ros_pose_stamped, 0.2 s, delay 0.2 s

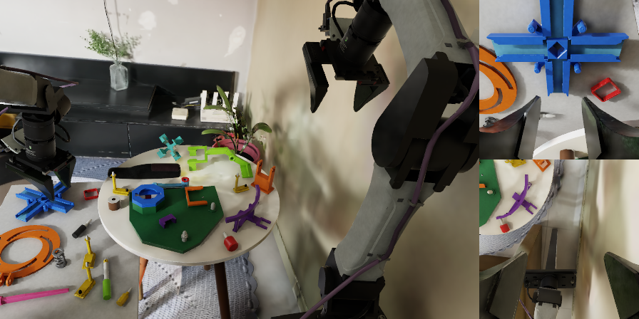R 276 -356 313, 46 0 -89, 1 -100 1, 87. L 432 217 14, 10 15 -98, 86 -50 1, 47. Camera -269 -20 560, 80 -24 -55, -21 -97 11
right_pose: {position: {x: 0.2756, y: -0.3564, z: 0.3129}, orientation: {x: 0.972, y: 0.005, z: 0.234, w: 0.003}}
right_gripper: {position: 0.0870}
left_pose: {position: {x: 0.4321, y: 0.2168, z: 0.0144}, orientation: {x: -0.863, y: -0.497, z: -0.081, w: 0.041}}
left_gripper: {position: 0.0472}

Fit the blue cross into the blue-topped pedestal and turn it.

left_pose: {position: {x: 0.4256, y: 0.2134, z: 0.0131}, orientation: {x: -0.864, y: -0.496, z: -0.068, w: 0.047}}
